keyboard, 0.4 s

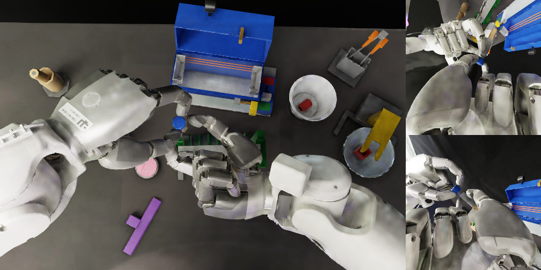R -31 537 99, -59 -41 70, 78 -6 62, 21, tips -51 -72 198, -48 -99 197, -29 -70 100, -9 -76 95, 9 -85 85. L -35 510 101, 58 81 4, 22 -20 96, 16, tips -43 84 191, -41 107 191, -23 78 97, -4 79 91, 17 85 83. Camera 866, -1 99 16, 100 1 0

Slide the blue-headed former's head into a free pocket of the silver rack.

R> a2 w5 z2 L> x16
